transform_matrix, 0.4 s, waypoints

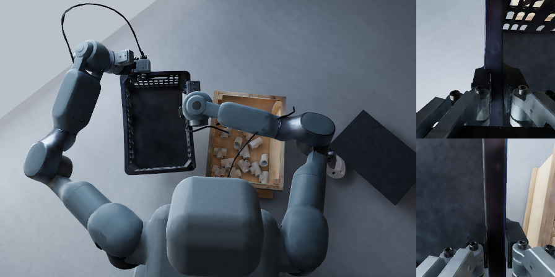R 493 112 373, 30 17 -94, 15 -98 -13, 14. L 618 258 437, 27 -46 -85, -96 -12 -24, 11. Camera -13 6 1585, 32 2 -95, 5 -100 -1
right matrix: 0.942 0.145 0.302 0.493 0.098 -0.981 0.166 0.112 0.320 -0.127 -0.939 0.373; gripper: 0.014
left matrix: -0.011 -0.964 0.267 0.618 -0.882 -0.116 -0.457 0.258 0.472 -0.241 -0.848 0.437; gripper: 0.011

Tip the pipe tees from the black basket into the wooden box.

right matrix: 0.961 0.115 0.250 0.457 0.087 -0.989 0.121 0.116 0.261 -0.095 -0.961 0.345; gripper: 0.000
left matrix: 0.004 -0.983 0.182 0.591 -0.864 -0.095 -0.494 0.261 0.503 -0.155 -0.850 0.389; gripper: 0.000
